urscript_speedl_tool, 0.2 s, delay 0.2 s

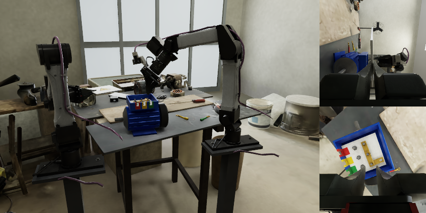R -54 293 1089, -63 77 4, 9 2 100, 25. L -311 296 1086, 57 1 82, -1 -100 2, 4. Camera 484, 0 32 95, 100 0 0

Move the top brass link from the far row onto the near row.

speedl(in_tool([-0.013, 0.002, 0.030, 0.25, 0.02, -0.30]), a=5) # right
rq_move(181) # right
speedl(in_tool([0.000, 0.000, 0.000, 0.00, 0.00, 0.00]), a=5) # left
rq_move(255) # left
